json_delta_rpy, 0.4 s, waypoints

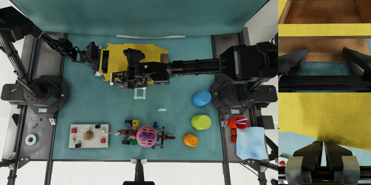R 27 69 111, 1 35 -94, -4 -94 -35, 0. L 174 139 14, -3 -91 -41, -100 4 0, 66. Camera -152 -1 784, 21 0 -98, 0 -100 0

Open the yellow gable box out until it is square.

{"right": {"position": {"x": 27.4, "y": -3.7, "z": -1.2}, "rotation": {"roll": -0.5, "pitch": -0.2, "yaw": -0.9}}, "left": {"position": {"x": -3.9, "y": 4.0, "z": -13.5}, "rotation": {"roll": 2.5, "pitch": 1.0, "yaw": 0.0}}}
